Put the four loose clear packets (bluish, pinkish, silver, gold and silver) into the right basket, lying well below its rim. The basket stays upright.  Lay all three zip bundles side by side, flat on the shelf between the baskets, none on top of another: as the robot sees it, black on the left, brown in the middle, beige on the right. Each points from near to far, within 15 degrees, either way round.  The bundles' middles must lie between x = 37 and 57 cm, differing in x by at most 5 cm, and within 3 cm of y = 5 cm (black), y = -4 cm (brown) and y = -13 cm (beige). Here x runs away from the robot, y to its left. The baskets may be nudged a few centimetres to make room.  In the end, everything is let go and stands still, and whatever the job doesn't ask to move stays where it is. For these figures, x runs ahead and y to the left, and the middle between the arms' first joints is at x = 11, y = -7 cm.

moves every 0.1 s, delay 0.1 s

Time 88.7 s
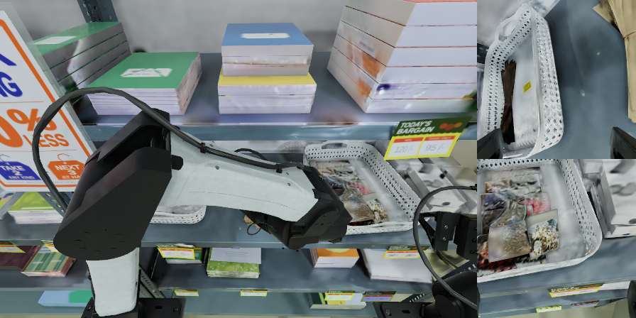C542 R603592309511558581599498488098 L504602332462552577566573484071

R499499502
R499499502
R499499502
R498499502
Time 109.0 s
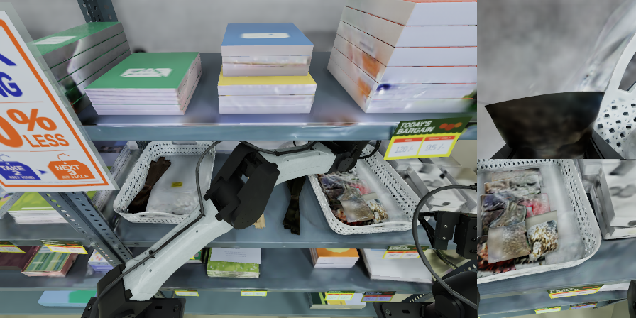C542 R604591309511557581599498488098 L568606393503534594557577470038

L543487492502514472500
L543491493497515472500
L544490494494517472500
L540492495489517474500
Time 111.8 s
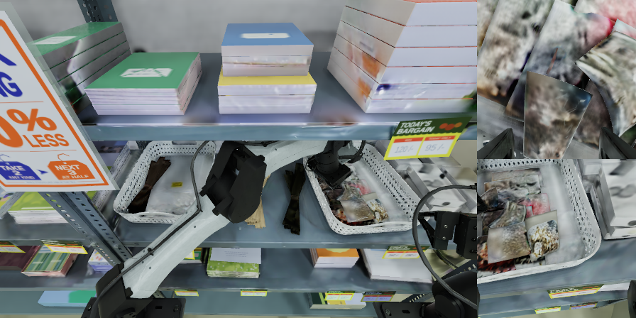C542 R604591309511557581599498488098 L572625362537590522545504411057

L528489521507500484500
L528489522507501484500
L529487522508501484500
L528488521508500485500
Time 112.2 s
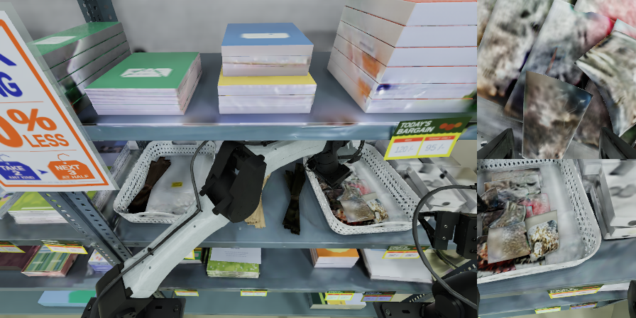C542 R604591309511557581599498488098 L572625363538590521545502411057

L527489519509500487500
L525490516508500488500
L522492513507501490500
L519494511506500492500
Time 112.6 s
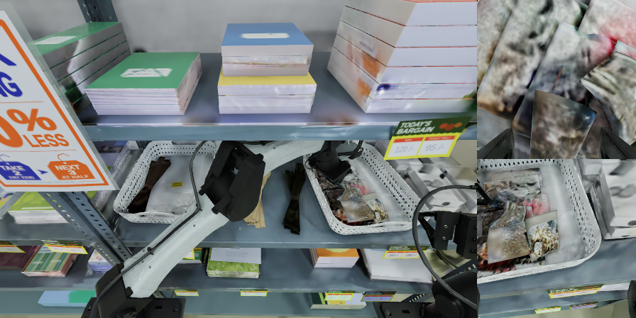C542 R604591309511557581599498488098 L575623365543587524545501411057

L515495509505500494500
L511496506504500495500
L506496504503500497500
L503497502
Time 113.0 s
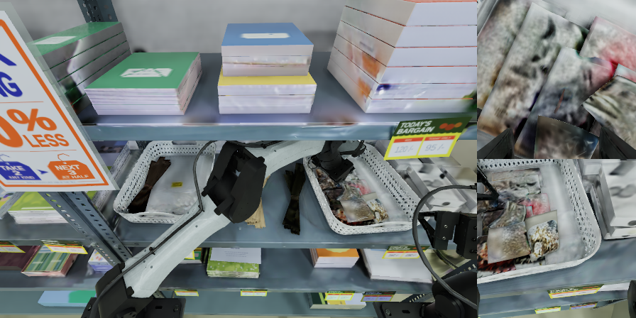C542 R604591309511557581599498488098 L579623368548583527545502411057

hold
L497501499
L497499499
L498496500
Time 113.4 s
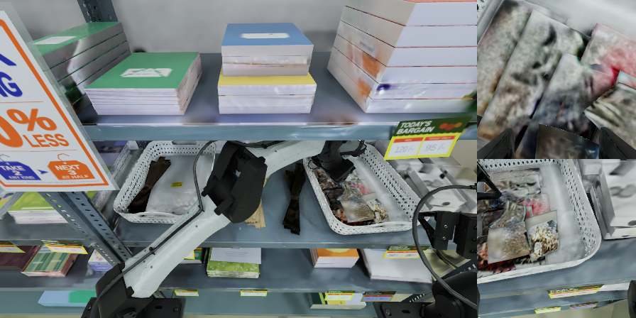C542 R604591309511557581599498488098 L580623368549583527545502411057

L498495500
L498495500
L498496500
L498496500
L498496500
L499496500
L499496500
L508476504506496495500
L517457508511492490500
L527459509515488487500
L538463507518487484500
L544466502520485481500
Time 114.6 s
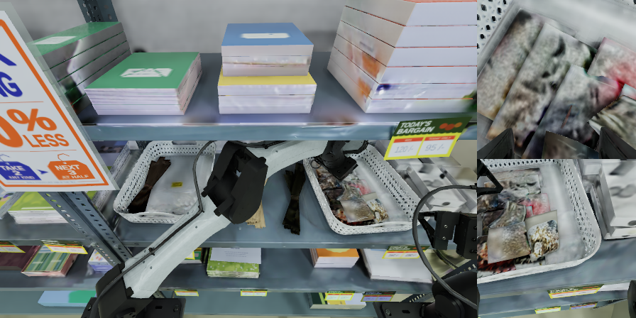C542 R604591309511557581599498488098 L582620370550579536551507414057

L544470499520484481500
L538468497520482479500
L534461498521481477500
L522470495520480478500
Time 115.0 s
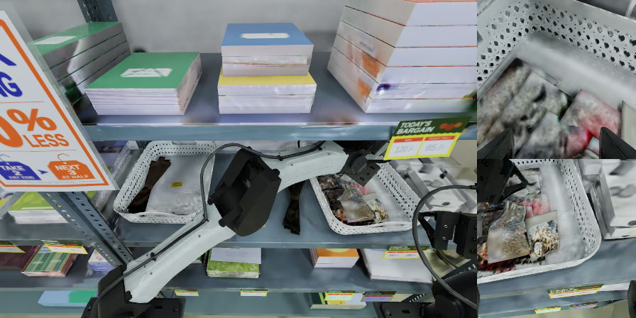C542 R604591309511557581599498488098 L594616366553565554562514423057

L514468492520480478500
L502461490518479479500
L496451489518479478500
L484443490515480479500
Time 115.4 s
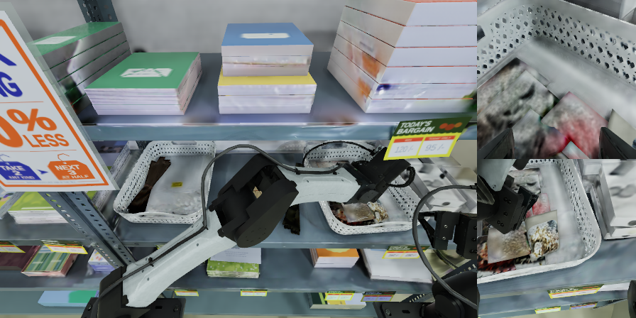C542 R604591309511557581599498488098 L596619360548553570574519435057

L474440490512482481500
L474445493508485484500
L472452492505487486500
L470463488503489488500
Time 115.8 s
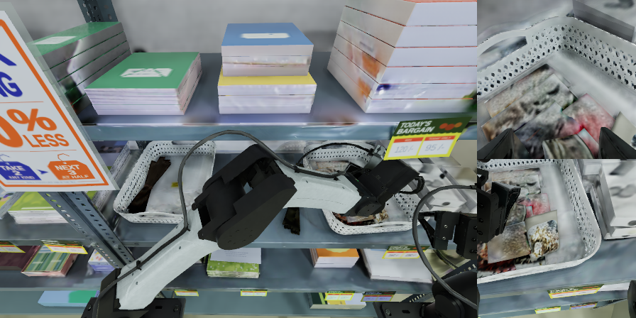C542 R604591309511557581599498488098 L588609356542542580583517447057

L468475483501490491500
L466482484499492492500
L464486487497493492500
L463488491496493492500
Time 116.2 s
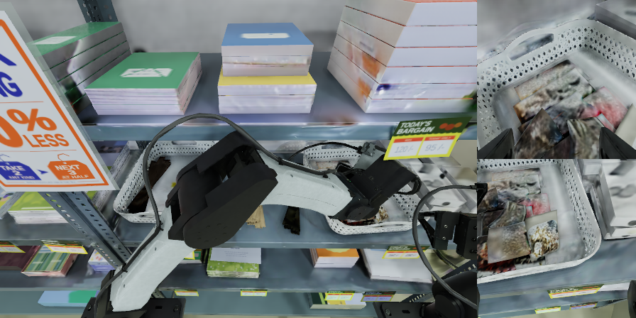C542 R604591309511557581599498488098 L576605351537542583587514454057

L462490495495493492500
L460493498494492492500
L461498498494493493500
L461507503493493494500
